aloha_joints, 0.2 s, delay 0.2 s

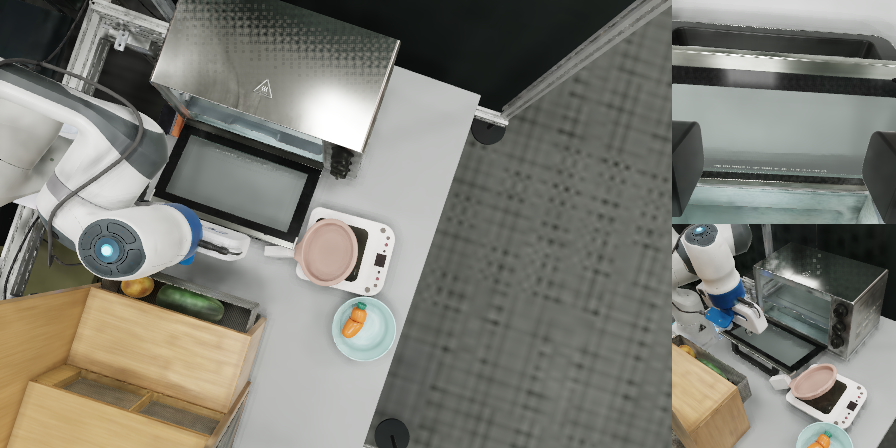R joints -20 -35 13 -161 18 124 116, 331 -21 172, 0 14 -99, -100 1 0, 46. Camera 565 26 941, -1 4 -100, 95 31 0
[-0.344, -0.618, 0.228, -2.806, 0.320, 2.160, 2.023, 0.57]

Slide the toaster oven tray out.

[-0.239, -0.572, 0.197, -2.808, 0.526, 2.153, 1.975, 0.57]
